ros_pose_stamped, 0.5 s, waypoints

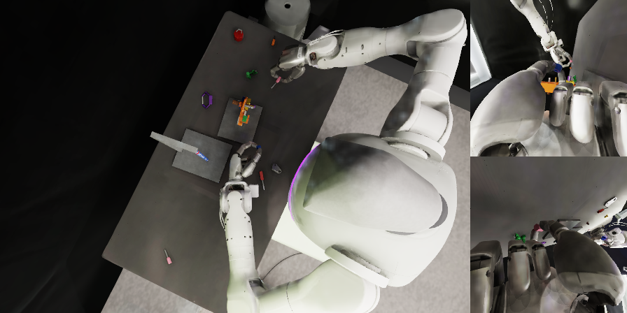R 370 -354 56, 10 38 -92, -97 25 0, 11, tips -47 -78 195, -46 -94 195, -29 -70 100, -9 -76 95, 8 -85 85. L 325 -40 143, -42 -91 0, 64 -30 -70, 13, tips -42 86 190, -42 107 191, -23 78 97, -4 79 90, 17 85 83. Camera 347 107 1089, 4 -9 -100, -90 -44 0
right_pose: {position: {x: 0.3697, y: -0.3542, z: 0.0557}, orientation: {x: -0.601, y: 0.774, z: 0.124, w: 0.158}}
right_gripper: {position: 0.0112}
right_thumb: {thumb_x: -0.0474, thumb_y: -0.0777, thumb_z: 0.1951}
right_index: {index_x: -0.0456, index_y: -0.0944, index_z: 0.1947}
right_middle: {middle_x: -0.0292, middle_y: -0.0703, middle_z: 0.1001}
right_ring: {ring_x: -0.0091, ring_y: -0.0756, ring_z: 0.0952}
right_little: {little_x: 0.0085, little_y: -0.0850, little_z: 0.0848}
left_pose: {position: {x: 0.3248, y: -0.0402, z: 0.1431}, orientation: {x: 0.407, y: 0.576, z: -0.698, w: 0.125}}
left_gripper: {position: 0.0134}
left_thumb: {thumb_x: -0.0423, thumb_y: 0.0860, thumb_z: 0.1904}
left_index: {index_x: -0.0417, index_y: 0.1075, index_z: 0.1913}
left_middle: {middle_x: -0.0234, middle_y: 0.0777, middle_z: 0.0972}
left_ring: {ring_x: -0.0037, ring_y: 0.0787, ring_z: 0.0905}
left_little: {little_x: 0.0165, little_y: 0.0853, little_z: 0.0832}

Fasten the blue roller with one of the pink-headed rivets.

right_pose: {position: {x: 0.3697, y: -0.3543, z: 0.0556}, orientation: {x: -0.601, y: 0.774, z: 0.124, w: 0.159}}
right_gripper: {position: 0.0000}
right_index: {index_x: -0.0456, index_y: -0.0943, index_z: 0.1947}
left_pose: {position: {x: 0.3192, y: -0.0569, z: 0.1495}, orientation: {x: 0.413, y: 0.554, z: -0.714, w: 0.108}}
left_gripper: {position: 0.0000}
left_thumb: {thumb_x: -0.0424, thumb_y: 0.0858, thumb_z: 0.1905}
left_index: {index_x: -0.0416, index_y: 0.1074, index_z: 0.1913}
left_middle: {middle_x: -0.0235, middle_y: 0.0777, middle_z: 0.0971}
